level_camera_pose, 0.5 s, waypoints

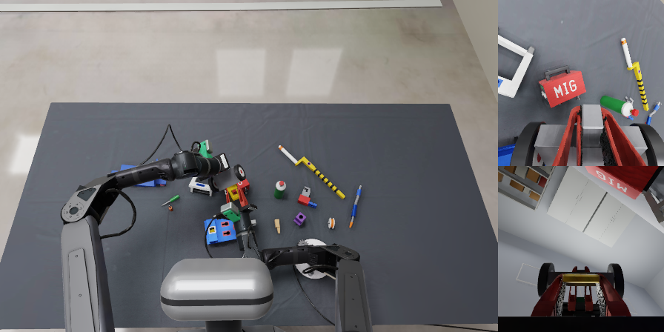R -28 1043 422, -25 -3 97, -84 51 -20, 36. L -67 1006 492, 40 83 39, 84 -50 21, 14. Camera 1208, 2 89 45, 100 -2 0
R493761356475497597416551480036 L483752373540583539584450521014

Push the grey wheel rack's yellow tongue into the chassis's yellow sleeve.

R493761356475497597416551480000 L483752373540583539584450521037
